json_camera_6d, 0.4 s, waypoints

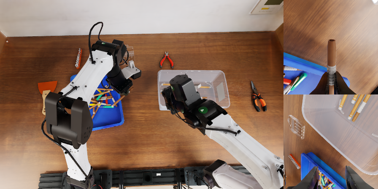R 99 -5 681, -28 -25 93, 34 88 34, 32. L -71 -7 730, 24 54 80, 67 50 -54, 7. Camera 794, 1 -37 -93
{"right": {"position": [0.099, -0.005, 0.681], "rotation": [0.899, -0.408, 0.161, 0.336, 0.877, 0.343], "gripper": 0.032}, "left": {"position": [-0.071, -0.007, 0.730], "rotation": [0.699, -0.671, 0.248, 0.675, 0.504, -0.539], "gripper": 0.007}}

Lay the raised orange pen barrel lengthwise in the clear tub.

{"right": {"position": [0.043, 0.027, 0.664], "rotation": [0.805, -0.576, 0.142, 0.447, 0.747, 0.492], "gripper": 0.040}, "left": {"position": [-0.026, -0.014, 0.688], "rotation": [0.719, -0.681, 0.140, 0.611, 0.523, -0.594], "gripper": 0.000}}
